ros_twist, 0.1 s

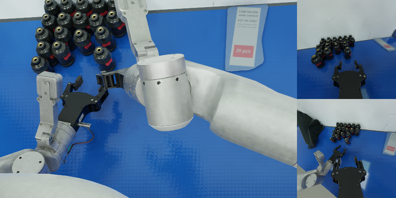R 375 15 204, 51 47 -71, 39 -87 -30, 57. L 430 135 53, 93 -15 -33, -16 -99 2, 53. Camera 5 -202 861, 42 22 -88, 10 -98 -19

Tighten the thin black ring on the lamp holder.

finished: true
